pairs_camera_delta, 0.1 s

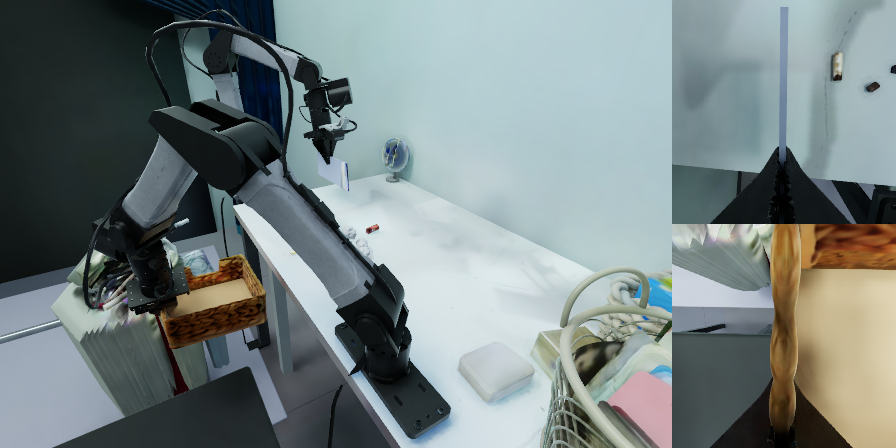R -350 185 693, -13 75 65, 87 -22 43, 4. L -22 -189 990, 18 96 22, -83 27 -49, 4. Camera 437, 0 -87 -48

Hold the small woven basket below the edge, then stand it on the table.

R: position x=-1 y=-3 z=+44 rotation rx=+5.0 ry=-1.1 rz=+0.7 grip=-4 | L: position x=+0 y=+0 z=+0 grip=-3
